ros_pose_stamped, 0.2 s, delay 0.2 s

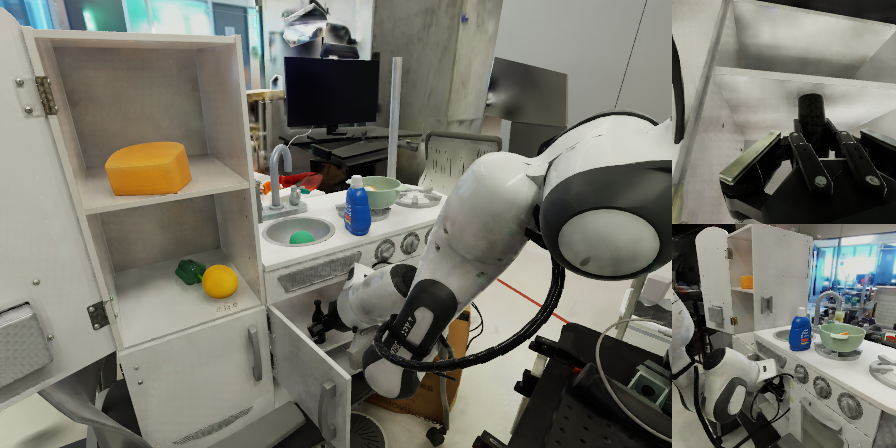R 787 33 41, 72 -7 -69, 9 100 0, 30. Camera 273 515 606, 63 -67 -40, -73 -69 0
pose: {position: {x: 0.7871, y: 0.0331, z: 0.0407}, orientation: {x: 0.040, y: 0.920, z: -0.019, w: 0.390}}
gripper: {position: 0.0303}

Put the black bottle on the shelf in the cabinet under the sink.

pose: {position: {x: 0.7957, y: 0.0291, z: 0.0386}, orientation: {x: 0.048, y: 0.912, z: -0.020, w: 0.406}}
gripper: {position: 0.0000}
